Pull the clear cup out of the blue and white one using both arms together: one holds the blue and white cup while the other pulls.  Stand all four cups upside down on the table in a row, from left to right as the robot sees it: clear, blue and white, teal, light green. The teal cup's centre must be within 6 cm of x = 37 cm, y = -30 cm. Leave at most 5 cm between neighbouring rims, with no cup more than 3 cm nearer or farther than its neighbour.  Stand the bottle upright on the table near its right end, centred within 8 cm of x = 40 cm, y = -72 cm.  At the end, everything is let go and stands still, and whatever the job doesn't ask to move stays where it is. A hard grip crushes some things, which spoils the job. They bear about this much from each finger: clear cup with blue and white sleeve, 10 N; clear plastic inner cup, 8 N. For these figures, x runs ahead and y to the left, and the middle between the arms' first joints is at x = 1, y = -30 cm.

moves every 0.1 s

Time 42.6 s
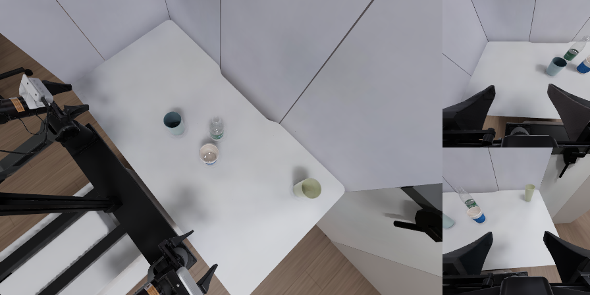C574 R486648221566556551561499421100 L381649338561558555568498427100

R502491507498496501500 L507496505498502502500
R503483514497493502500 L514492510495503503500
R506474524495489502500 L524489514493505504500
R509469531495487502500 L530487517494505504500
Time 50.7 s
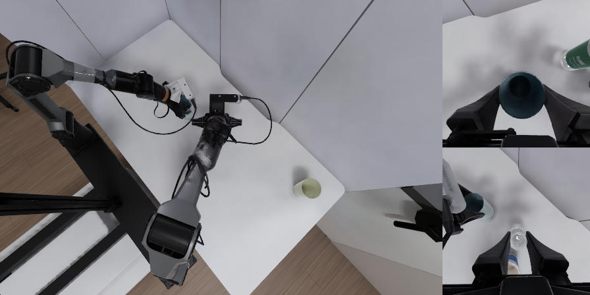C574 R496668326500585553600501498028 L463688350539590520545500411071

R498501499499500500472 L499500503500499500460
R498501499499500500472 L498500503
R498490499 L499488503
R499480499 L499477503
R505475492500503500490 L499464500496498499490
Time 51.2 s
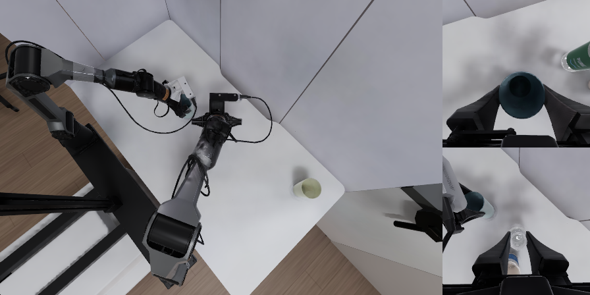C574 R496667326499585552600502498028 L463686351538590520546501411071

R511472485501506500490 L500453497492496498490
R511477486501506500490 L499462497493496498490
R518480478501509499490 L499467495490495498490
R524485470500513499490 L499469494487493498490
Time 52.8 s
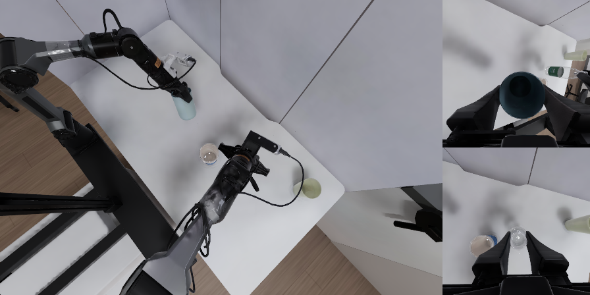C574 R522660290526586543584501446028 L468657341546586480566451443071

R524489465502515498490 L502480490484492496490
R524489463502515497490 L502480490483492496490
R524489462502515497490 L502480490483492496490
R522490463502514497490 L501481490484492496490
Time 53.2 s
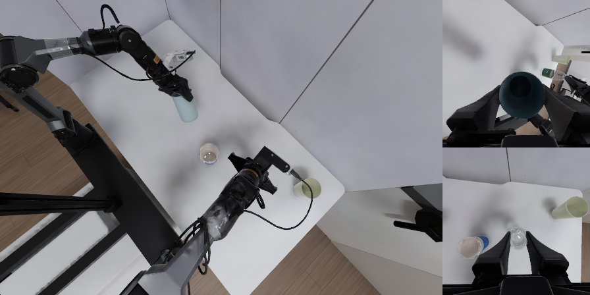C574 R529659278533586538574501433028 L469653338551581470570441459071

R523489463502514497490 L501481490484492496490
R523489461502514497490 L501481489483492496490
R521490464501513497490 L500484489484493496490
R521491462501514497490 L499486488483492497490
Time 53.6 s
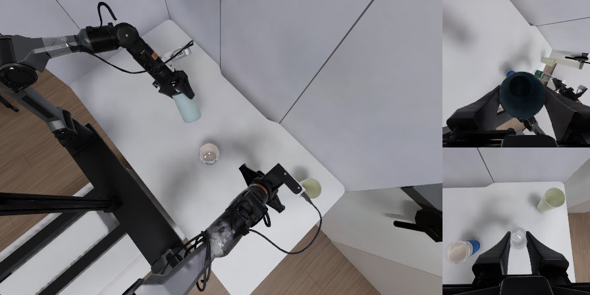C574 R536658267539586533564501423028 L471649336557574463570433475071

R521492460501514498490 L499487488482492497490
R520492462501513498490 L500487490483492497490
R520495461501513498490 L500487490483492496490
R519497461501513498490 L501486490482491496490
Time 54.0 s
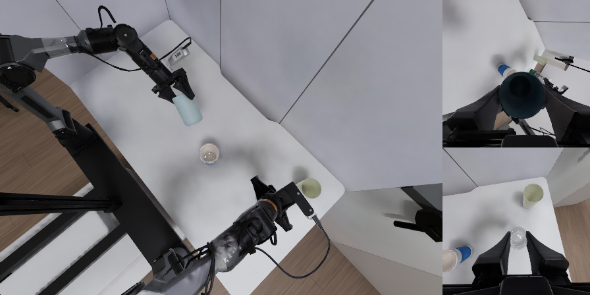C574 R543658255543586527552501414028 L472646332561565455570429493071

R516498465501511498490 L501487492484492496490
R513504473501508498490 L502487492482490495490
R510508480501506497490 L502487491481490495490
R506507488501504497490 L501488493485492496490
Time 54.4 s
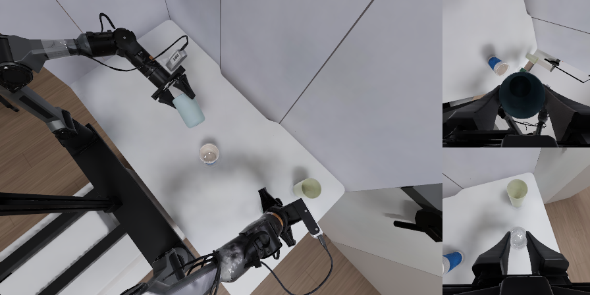C574 R546661246546586522543500410028 L473644330567555451568428514071

R504509493501502497490 L501488493485492495490
R503510497 L501489494486492495490
R502511498 L501489494486493495490
R502508499 L500490496490495496490
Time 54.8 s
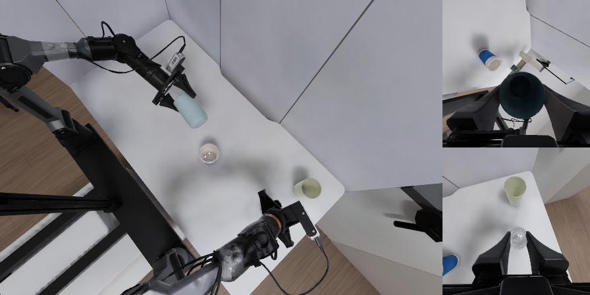C574 R547665245547585523543501410028 L474643328573546450565430530071

R502507498 L499491496491496496490
R502506498 L499491496492496497490
R502507498 L499492495491495496490
R501508498 L499492495491495496490
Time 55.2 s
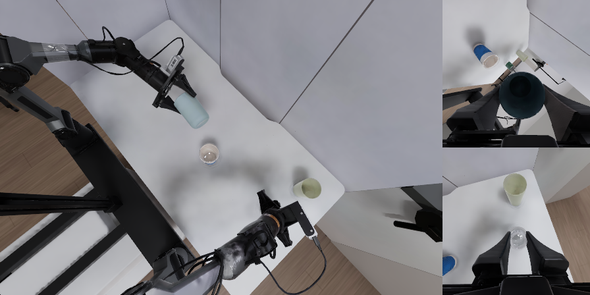C574 R547667245547585523543501410028 L474643327576541450562432539071

R501506498 L499492495492497496490
R501503498 L500491494493497496490
R501502498 L500492493492497496490
R500502498 L499493493494498497490
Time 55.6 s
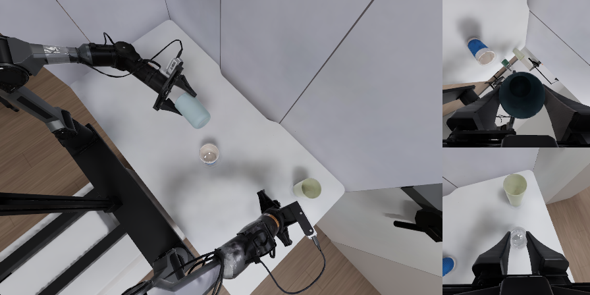C574 R547668246548585523543501410028 L475642326579535450559435547071

R500502497 L498493495496499497490
R500502497500501500532 L497493496
R500502497500501500532 L497493497
R500502497500501500526 L497493497
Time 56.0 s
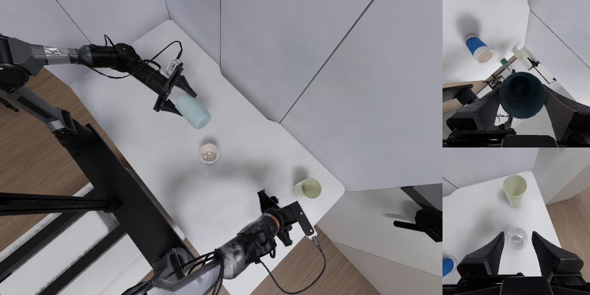C574 R547668246549584523543501409056 L475642326580534450558435549071

R499503497499501501507 L497493497
R498503497 L497493497
R498503497 L497493497
R498503497 L497494497
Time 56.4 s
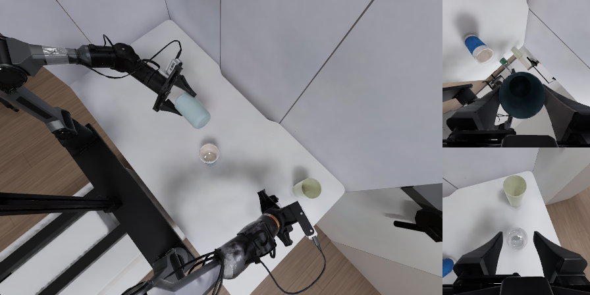C574 R547668246549584524542501409059 L475641326580533451557435549071

R498503497 L498496497
R498503497 L498498498
R498503498 L499499498
R498503498 L499499498
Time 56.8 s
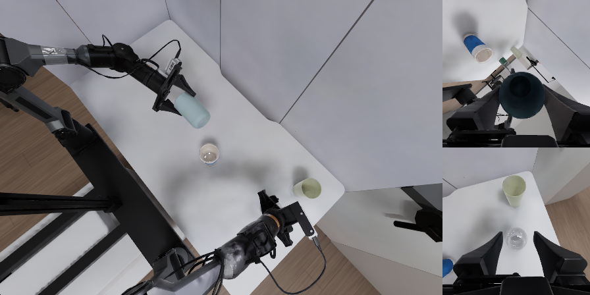C574 R548668245549584523542500409059 L475641326581533451557434549071

R498503498 L499499498
R498503499 L499499498
R498503499 L499499498
R498503499 L499499498
R498502499
R498503499
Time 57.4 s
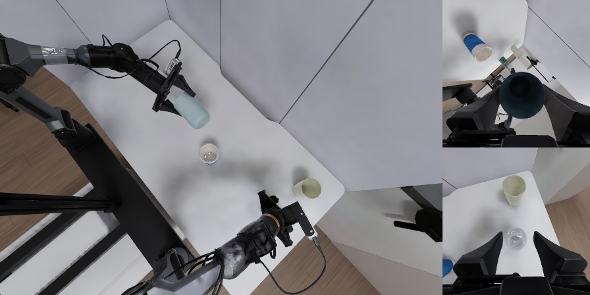C574 R548668245549584523542500409059 L475641326580532450557434549071

R498503499
R498502499
R498502499
R498502499
R498502499
R498503499
R498502499
R499502499
R499502499
R499502499
R499502499
R499502499
R499502499
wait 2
R496490498
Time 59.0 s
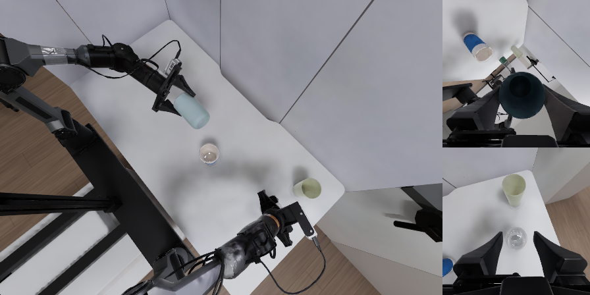C574 R547668245548585522542500409059 L475640325580532450557434549071

R493479497
R490467497501500500500
R490454500503500499500
R482454511506501504500
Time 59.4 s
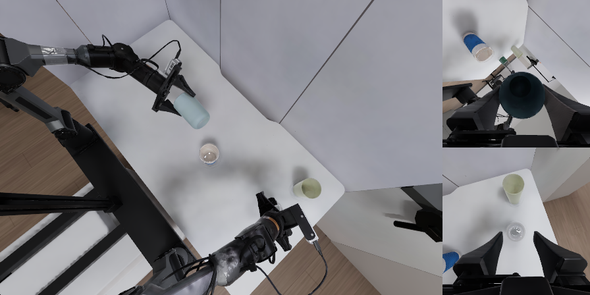C574 R544661243546586521541501409059 L475640325580532450557434549071

R473458520508502509500
R467468528510503513500
R465475532512504515500
R471481528510504513500
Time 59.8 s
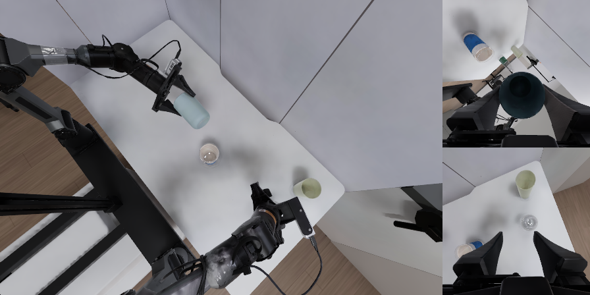C574 R535653251534590527537514408059 L475640325580532450557434549071

R471483529511504513500
R469485531511504514500
R474488527510503512500
R473489529510503514500
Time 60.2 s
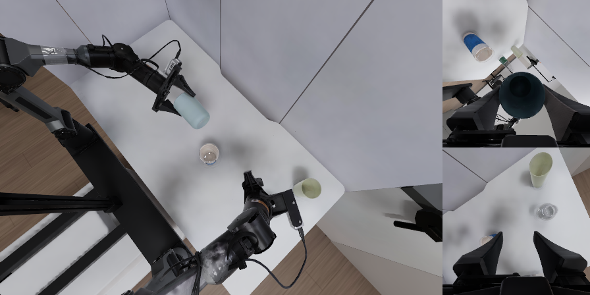C574 R526649259522591535529528408059 L475640325580532450557434549071

R471491531511503516500
R476492526509503513500
R474492527510503515507
R472492530511504517507
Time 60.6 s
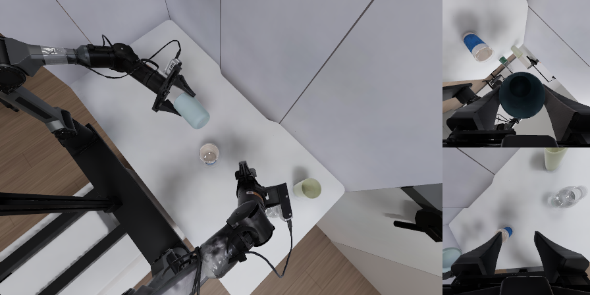C574 R518648267509590542519540410064 L475640325580532450557434549071

R468491534513504519508
R466490535514504521505
R468489533514505521508
R468489532514505522506
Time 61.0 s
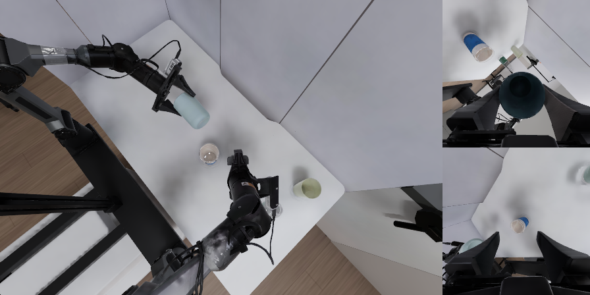C574 R509646277494584555504555416074 L475640325580532450557434549071

R469490530513504522507
R470491528513504523505
R472490525513504523508
R473489524513504523506
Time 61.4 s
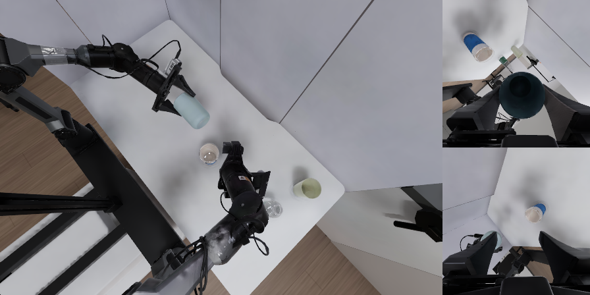C574 R501644285479572566485565425083 L475640325580532450557434549071

R475487523513504522500
R477486522513505522500
R479484521514505522500
R481483520514505522500
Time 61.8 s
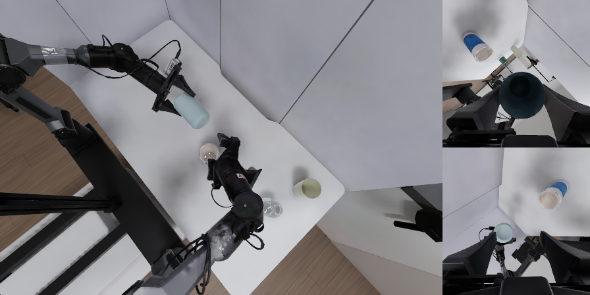C574 R495641291469556577464568436084 L475640325580532450557434549071

R484482519514504521500
R485481518513504520500
R487484516511502517500
R488487514509501513500
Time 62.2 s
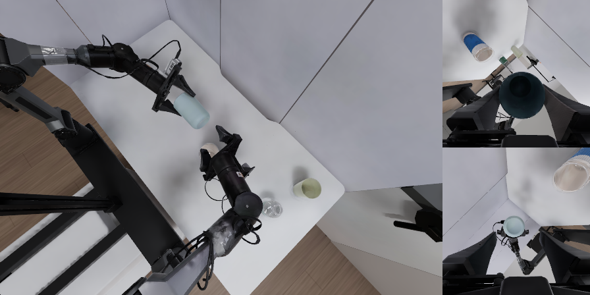C574 R492637296464539585447566447084 L475640325580532450557434549071

R490490511507500509500
R491494509505500505500
R492497509503499502500
R493499509
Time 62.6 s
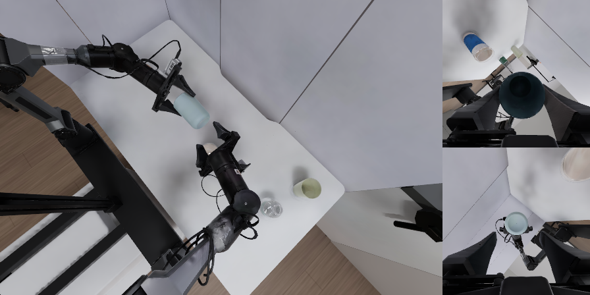C574 R489636299462534586443564449084 L475640325580532450557434549071

R495500510
R497499509
R499498507
R500497505
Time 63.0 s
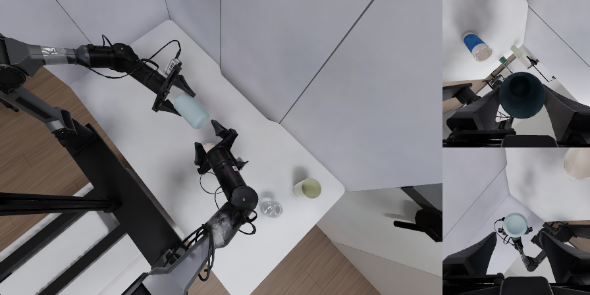C574 R488637301461534586443564448084 L475640325580532450557434549071

R500496504
R500495503
R500496503
R500495503
R500495503
R500495503
R496498513
R492501523
R488504531
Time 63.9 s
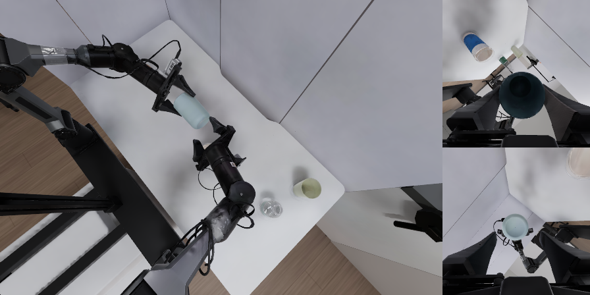C574 R486638305461534585443564448084 L475640325580532450557434549071

R488505534
R490504531
R492503527
R496500517
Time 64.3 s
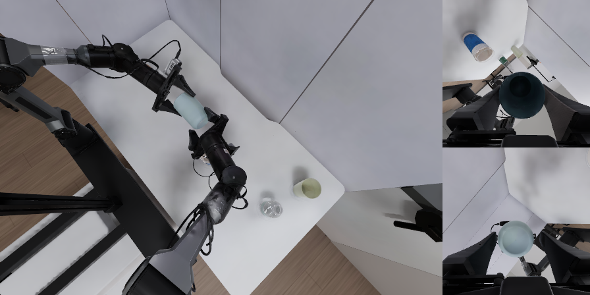C574 R483641313461535585443563448084 L475640325580532450557434549071

R498497509
R500495504502501499460
R501494503502501499460
R500495503502500499460
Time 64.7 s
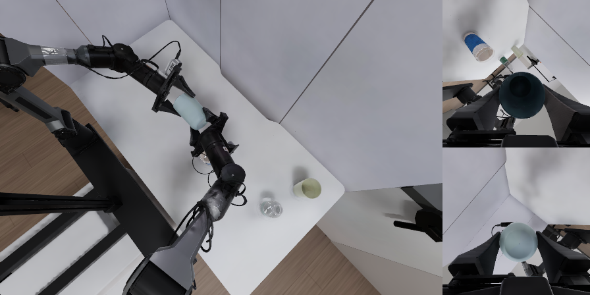C574 R483642315462534586442564449067 L474641325580532450557434549071

R499496502502500499460
R499496502502500499460
R499496502502500499460
R499496502 L500499501500500500524
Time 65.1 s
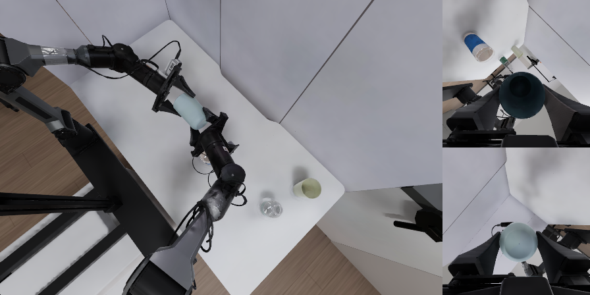C574 R483641315462534586442564449067 L474641325580532450557434549072

R499496502 L500499501500500500524
R499496502 L500500501500500500520
R499496501
R499496501
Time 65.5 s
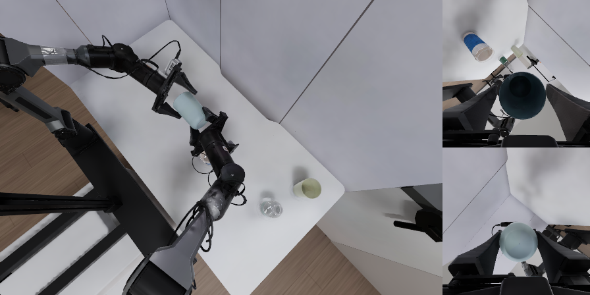C574 R483641315462534586443565450067 L474641325580532450557434549093

R500497501
R500498500
R506498493 L494500508
R513497485 L487500515
R513498483499499498490 L479501525500498501494
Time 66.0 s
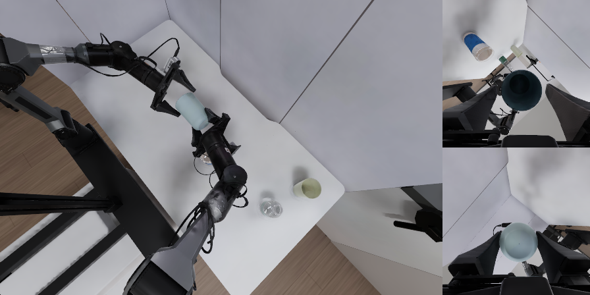C574 R485642314463534587442564450067 L473639328581531450556434550092

R510499483498497496490 L473504531501496501494
R504498487498496495490 L475506526501497502500
R499498491495495491490 L479503529501495502491
R498498494494495487490 L482500533501493501491
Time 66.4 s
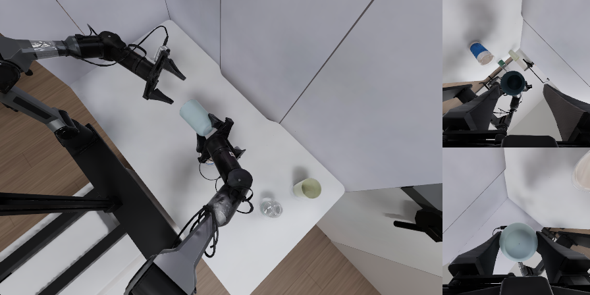C574 R487644310462540583448565445067 L466639338584531455553434553082

R498496496495496488490 L486500526500494501495
R498499498493495485490 L489501522500494502500
R497502500491495482490 L492501518499495502500
R497505502489494479490 L494502512499497502500
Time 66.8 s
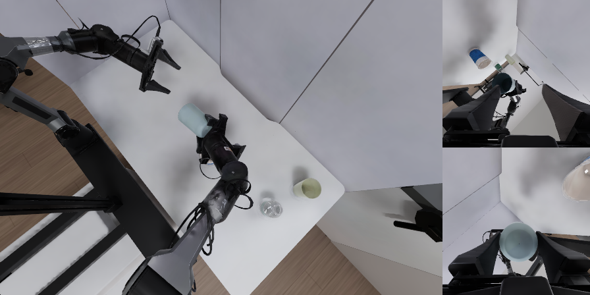C574 R486646310464554576463566435067 L463637346586531461550434556079

R497507503488494477490 L496503506
R498508504488495477490 L498503502
R499510505488495477490 L499503501
R500513506488495477490 L499503500
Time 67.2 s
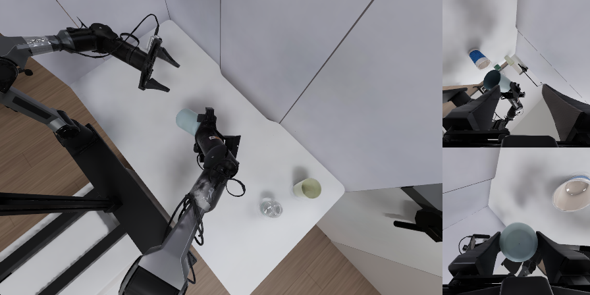C574 R483649311472572564485562423067 L463637347587531462549434557079

R501515507488495477490 L499503500
R501515508488496477490 L499503500
R501515509488496477490 L499502500
R501515510489496477490 L499503500
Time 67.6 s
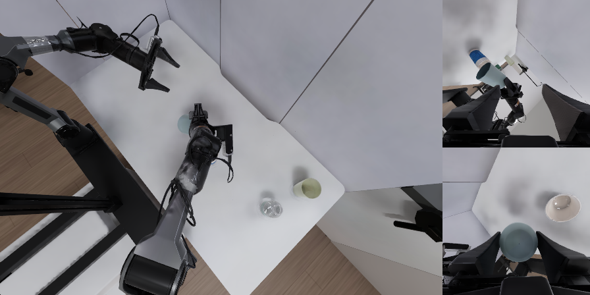C574 R481655313486585551505552415067 L463637347587531462549434557079

R501516509488495477490 L499502500
R500518509488495477490 L499502501
R500518509487495477490 L499502500
R499519510488495477490
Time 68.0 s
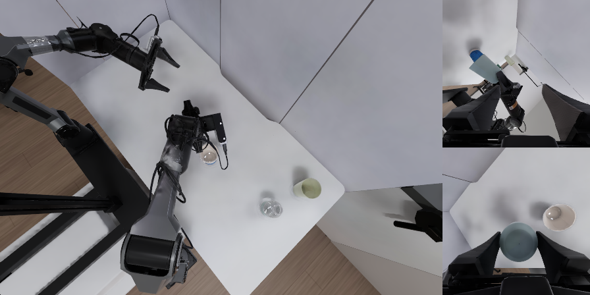C574 R479662316504593537523535409067 L462638347587532461549434557079

R499519511488495477490
R499521512488495477490
R498522514488495477490
R498524514489495477490
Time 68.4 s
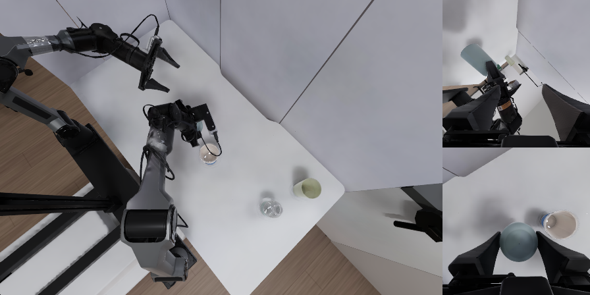C574 R476671320523594524537514408067 L462638347587532461550434557079

R497526515489495478490
R499527512492497482490
R502526509495499486490
R505524504498500492490
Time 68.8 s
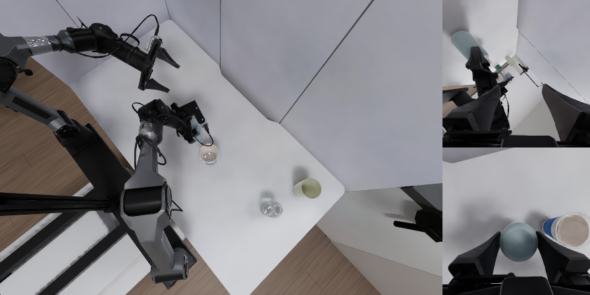C574 R473682324538591516544498410067 L462638347586532461550435557079

R506520503500501495490
R506517503502501497490
R505517503502501498490
R505511503
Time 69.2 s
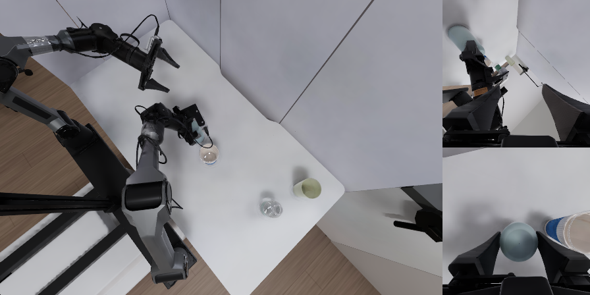C574 R474688324540590516543497410067 L462638347586532461550435557079

R504507502
R504506500500500498520
R504506500500500498520
R504506500500500498517
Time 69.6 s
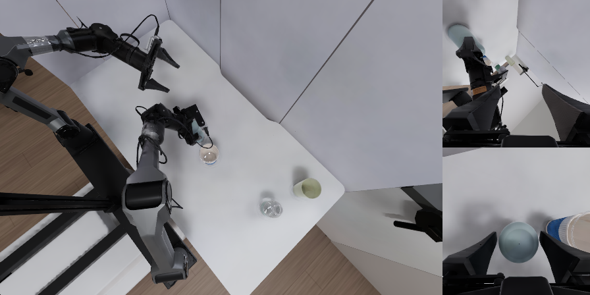C574 R474689324540590516543497410084 L462638347586532461550435557079

R504503500
R505500501
R505500501
R504499501
R502488500 L498498493500502500500
R500478498 L497497486500505500500
R498468496 L494494477500508500500
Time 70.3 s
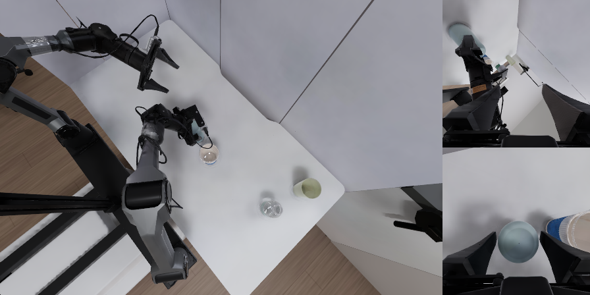C574 R474688324540590516543496410085 L462637346586532460551434556079

R497459494 L493493469500511500500
R501462482502497499500 L493493470500510500500
R505469470502494499500 L494494474500509500500
R507480474501495499500 L497497483500506500500
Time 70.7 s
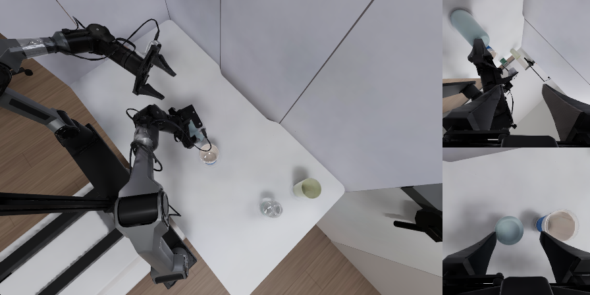C574 R473678317540590517546496411085 L460635338582532452556434551079

R508487473501493499509 L499499490500503500500
R511488470502491499509 L500499494
R513488462502489499505 L500499496
R512488474503492499500 L500499497
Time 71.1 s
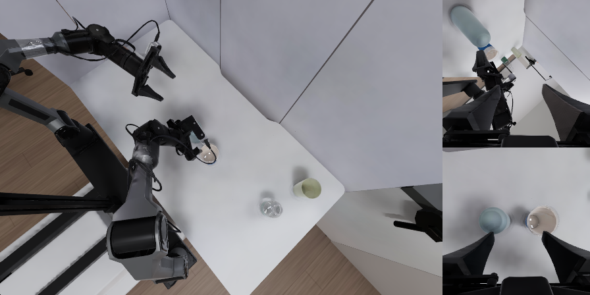C574 R474676306537591520554496416094 L459635337581532451557434550079

R514488475503491499506 L500500497
R515488475503491499506 L500500497
R516488473502491498500 L500500497
R513489481502493498500 L500500497
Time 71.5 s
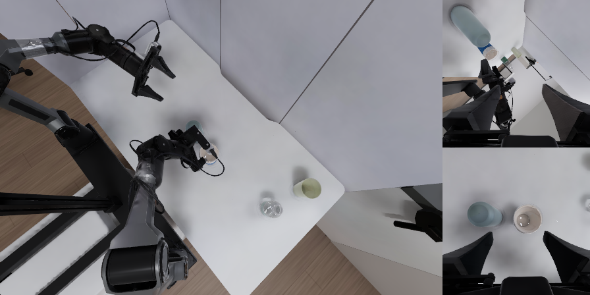C574 R477674297535591524561497421099 L459635337581532451557434550079

R512495486502494499500 L500500497
R513499490502495499500 L500500497
R513502491502496499500 L501499498
R510500494502498499500
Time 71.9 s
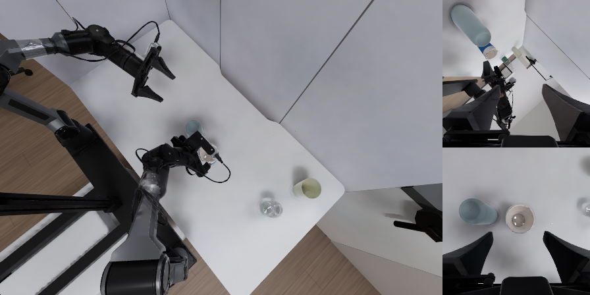C574 R480675293533591525565497424099 L459635336581532450557435550079

R508501498
R507501502
R507503503
R508504503
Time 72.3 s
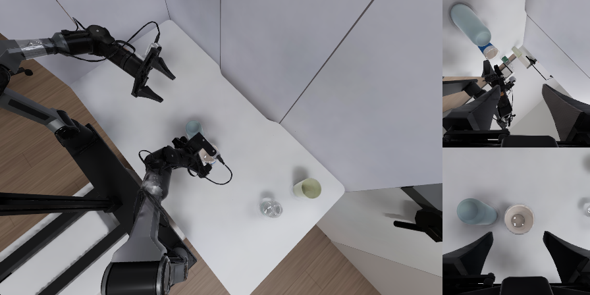C574 R481675293533591527566498425099 L459635336580532450557435550079

R508506503
R508506503
R507504502
R506502501
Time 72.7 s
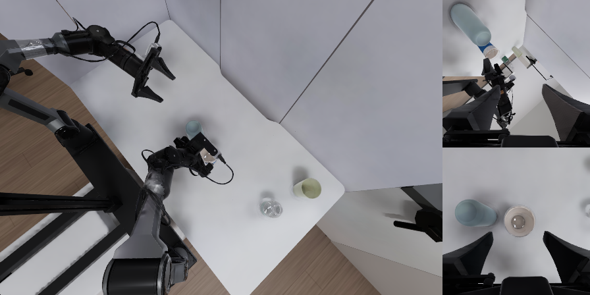C574 R482677294533591527566499425099 L459635336580532450557435550079

R505501500
R505501500
R505501500
R505501500
R505501500
R504501500
